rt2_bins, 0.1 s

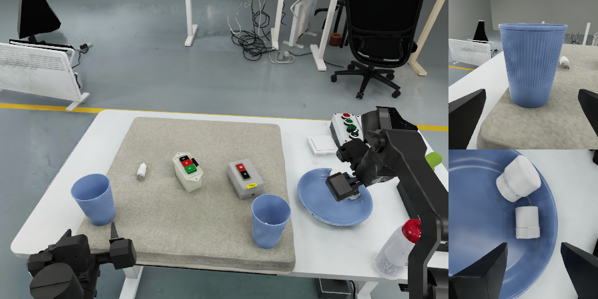R 533 -275 33, 40 -14 -91, 37 -88 30, 49. L 316 344 52, 95 28 -12, 28 -96 1, 86. Camera -1 38 605, 74 6 -67, 9 -100 2

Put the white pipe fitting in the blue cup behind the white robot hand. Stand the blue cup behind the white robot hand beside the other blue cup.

0 128 128 128 128 128 128 108 128 128 128 128 128 128 1
